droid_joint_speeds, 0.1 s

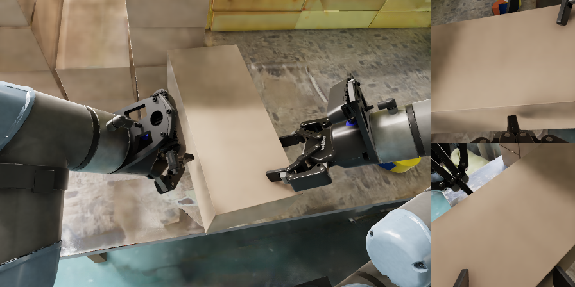R joints -76 -46 -139 -53 124 -24, 286 -217 301, 29 65 -71, 77 -59 -23, 88. L joints -102 -68 -127 -54 53 72, 320 -65 294, 15 -65 -74, -98 -4 -17, 0. Camera 85 7 754, 47 -24 -85, -25 -96 13

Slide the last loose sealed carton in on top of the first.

[-0.01, 0.00, 0.00, -0.01, 0.01, -0.01, 0.00, -0.01, -0.01, 0.00, 0.02, 0.00, -0.01, 1.00]
